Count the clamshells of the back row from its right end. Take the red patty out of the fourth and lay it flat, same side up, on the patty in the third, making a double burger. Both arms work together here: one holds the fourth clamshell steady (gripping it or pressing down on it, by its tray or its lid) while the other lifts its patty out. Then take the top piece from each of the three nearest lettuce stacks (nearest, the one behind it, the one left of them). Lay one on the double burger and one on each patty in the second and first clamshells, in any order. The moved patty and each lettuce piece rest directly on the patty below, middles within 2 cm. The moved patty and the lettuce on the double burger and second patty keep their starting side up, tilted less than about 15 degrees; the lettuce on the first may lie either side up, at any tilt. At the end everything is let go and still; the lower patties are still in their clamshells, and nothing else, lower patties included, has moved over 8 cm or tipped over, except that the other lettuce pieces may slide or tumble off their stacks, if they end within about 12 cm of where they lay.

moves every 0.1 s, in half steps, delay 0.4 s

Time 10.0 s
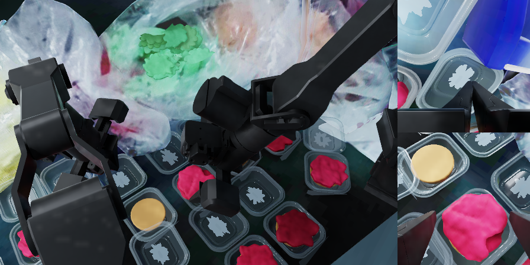C551 R495651349442581498498501600076 L460653356529594516528476593000

R504444507498512489500 L480418468505500509540
R504442514497524480500 L466422444513502518540
R510442524497530476500 L457430430517502525538
R514442531497530476500 L460432426516502526525
R518444541496530474500 L464432426515504524500
R519444547494530475500 L463432424515502521500
R513466529496518486500 L475458455510502513500
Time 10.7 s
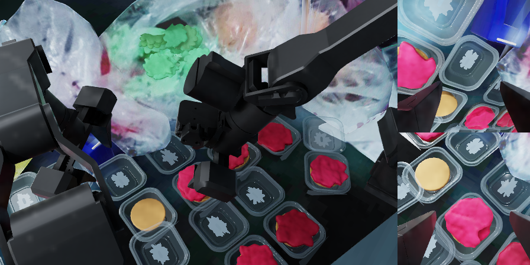C551 R495640350449586502509502600076 L455639349523595519531474591071

R505490509500506496500 L492484486503500505500
L504498502
hold
hold
hold
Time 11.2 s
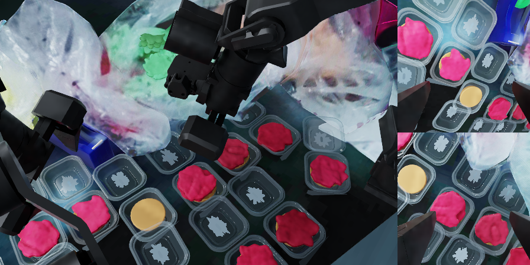C551 R500628358466594509530502595076 L447625334508595530538469587086

hold
R495500508
R480494524502504499500
R459490548503510498500
R441488573505514497500
R432492595505516497500
R431500614506516494500
